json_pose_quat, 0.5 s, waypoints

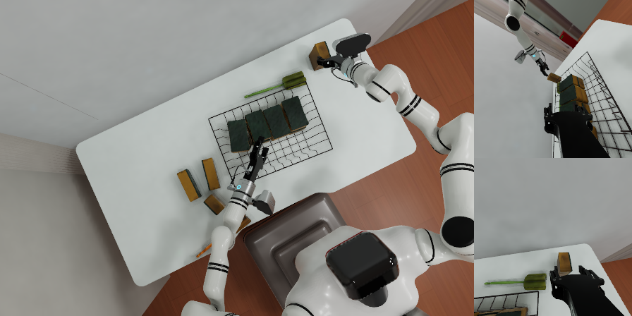R 557 -342 145, 56 -11 -82, -20 -98 0, 61. L 402 5 153, 58 -75 -31, -50 -3 -86, 61. Camera 329 139 1225, 7 -4 -100, -49 -87 0
{"right": {"position": [0.557, -0.342, 0.145], "rotation": [0.030, 0.949, -0.095, 0.299], "gripper": 0.061}, "left": {"position": [0.402, 0.005, 0.153], "rotation": [0.068, -0.418, 0.695, -0.582], "gripper": 0.061}}

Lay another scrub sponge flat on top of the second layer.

{"right": {"position": [0.557, -0.342, 0.144], "rotation": [0.030, 0.949, -0.095, 0.300], "gripper": 0.062}, "left": {"position": [0.375, 0.062, 0.162], "rotation": [-0.035, -0.643, 0.604, -0.470], "gripper": 0.062}}
